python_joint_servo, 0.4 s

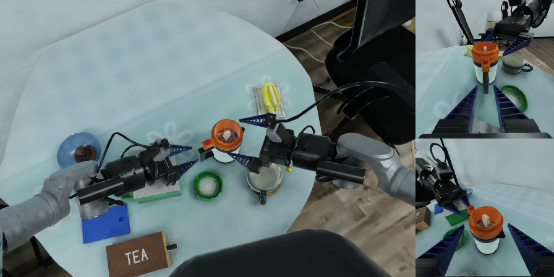R joints -25 -65 48 -94 9 -24 -30, 430 -139 133, 54 80 -26, 83 -56 -1, 103. L joints -68 50 -99 -77 30 -31 54, 420 -12 95, 22 -91 -34, -97 -23 0, 39. Camera 148 7 867, 37 -9 -92, -23 -97 0
right.servo_j([-0.439, -1.142, 0.843, -1.638, 0.150, -0.422, -0.517])
right.gripper.move(0.103)
left.servo_j([-1.182, 0.867, -1.724, -1.338, 0.520, -0.539, 0.948])
left.gripper.move(0.039)

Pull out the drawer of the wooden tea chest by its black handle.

right.servo_j([-0.534, -1.504, 0.913, -2.062, 0.176, -0.265, -0.318])
right.gripper.move(0.063)
left.servo_j([-1.286, 1.131, -1.893, -1.523, 0.405, -0.669, 0.826])
left.gripper.move(0.095)
